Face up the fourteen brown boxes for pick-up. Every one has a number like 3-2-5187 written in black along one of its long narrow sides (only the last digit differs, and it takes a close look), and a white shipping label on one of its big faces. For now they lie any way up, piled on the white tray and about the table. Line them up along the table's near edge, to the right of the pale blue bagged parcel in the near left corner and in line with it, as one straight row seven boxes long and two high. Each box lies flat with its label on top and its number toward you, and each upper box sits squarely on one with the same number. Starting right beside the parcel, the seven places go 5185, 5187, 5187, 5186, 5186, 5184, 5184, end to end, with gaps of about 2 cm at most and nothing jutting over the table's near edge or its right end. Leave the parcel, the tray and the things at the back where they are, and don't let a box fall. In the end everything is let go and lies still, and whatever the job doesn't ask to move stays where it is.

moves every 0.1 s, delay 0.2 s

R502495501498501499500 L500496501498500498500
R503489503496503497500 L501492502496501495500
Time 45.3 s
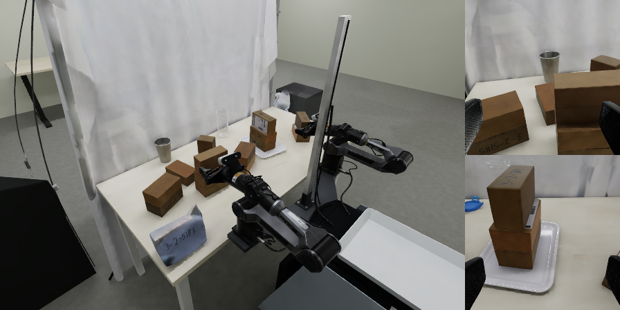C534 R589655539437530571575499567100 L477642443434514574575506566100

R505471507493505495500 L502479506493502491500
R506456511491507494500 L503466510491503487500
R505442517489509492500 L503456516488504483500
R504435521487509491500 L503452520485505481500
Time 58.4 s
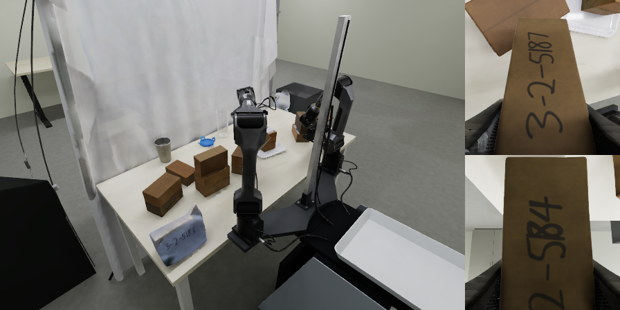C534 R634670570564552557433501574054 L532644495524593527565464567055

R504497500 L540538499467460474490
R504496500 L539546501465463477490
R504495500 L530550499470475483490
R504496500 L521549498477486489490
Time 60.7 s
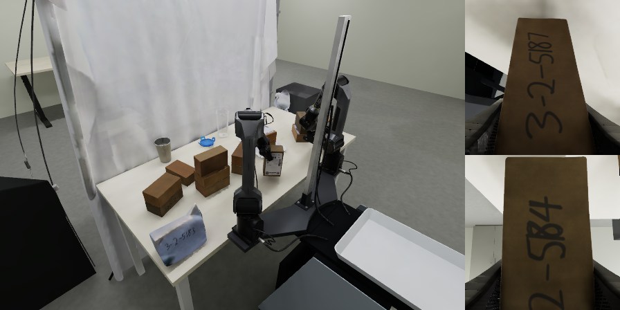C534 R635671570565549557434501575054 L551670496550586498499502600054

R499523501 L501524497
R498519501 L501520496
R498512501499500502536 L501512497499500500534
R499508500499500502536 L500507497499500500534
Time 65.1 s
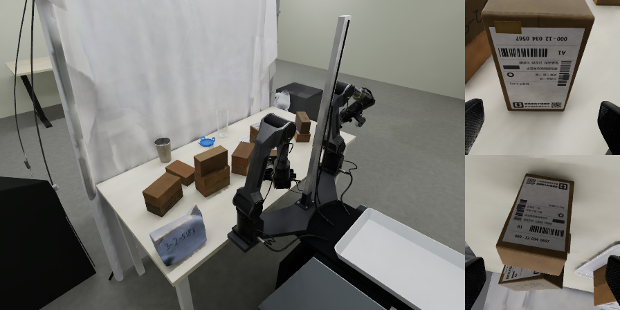C534 R641656561468580551430517430099 L551684483504549587600494498098

R502508507500502504500 L496502497
R503505505 L497502497
R503503504 L497502497
R504503504 L496502497
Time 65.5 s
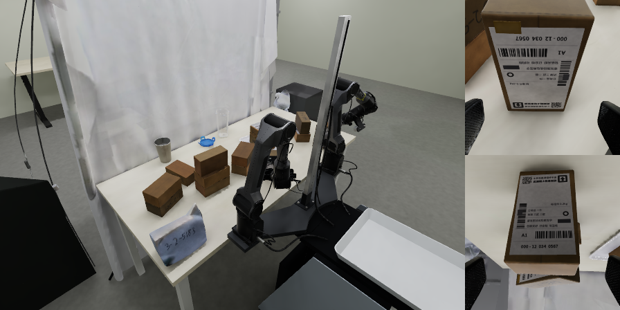C534 R642659563463575554422507437099 L551684483504549587600494498098

R504503504 L496502497
R504502504 L496502497
R503502503 L497501498
R502501502 L498501499
hold
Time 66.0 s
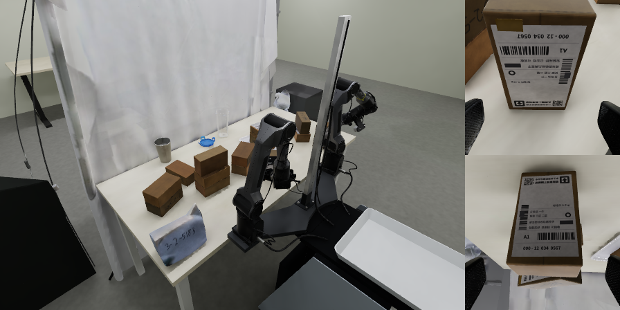C534 R643660564464575555422507438099 L550684483504550587600495498098

hold
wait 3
R497503506501496503500 L500502504499500501500
R494506512502493506500 L500505508498500501500
R487517519502492507500 L501509519
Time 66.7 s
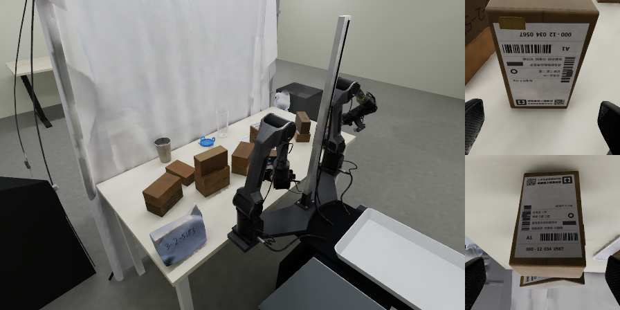C534 R643660564463575555422507438099 L549684483504550587600495499098

R483525524502493506500 L503512528498501501500
R482528524502496503500 L505515532
R483527521 L506516533499501500500
R488519515 L506516529
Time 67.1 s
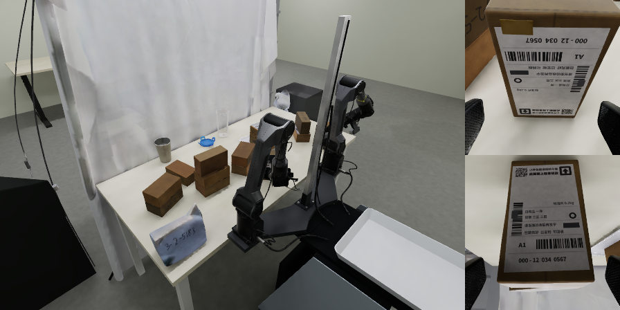C534 R638667570453571552426501432099 L548687489502551586600495500098

R493513510 L505514526
R497506505500500500471 L505511518
R499502502500500500471 L504508513
R499500500500499500484 L504505508499500499471
